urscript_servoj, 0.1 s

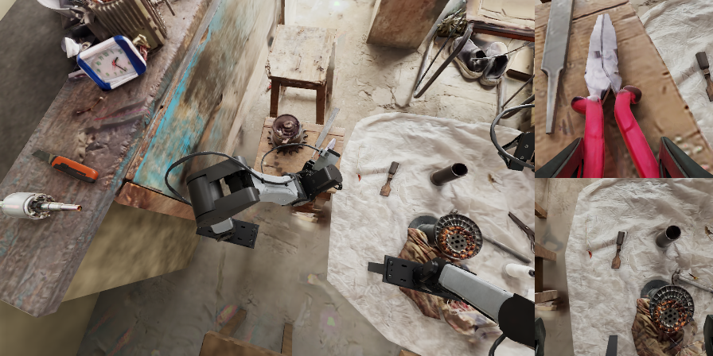R joints -12 77 99 -84 -5 -11, 276 -352 311, 49 -1 -87, 0 -100 2, 98. L joints -56 101 40 12 -29 -26, 283 32 24, 72 -21 -66, -32 -95 -5, 46. Camera -16 73 786, 27 17 -95, 23 -97 -11
servoj([-0.2111, 1.3386, 1.7277, -1.4586, -0.0921, -0.1937]) # right
rq_move(0) # right
servoj([-0.9851, 1.7645, 0.7024, 0.2091, -0.5057, -0.4474]) # left
rq_move(135) # left

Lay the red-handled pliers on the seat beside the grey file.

servoj([-0.9866, 1.7772, 0.6964, 0.2707, -0.4752, -0.4543]) # left
rq_move(248) # left
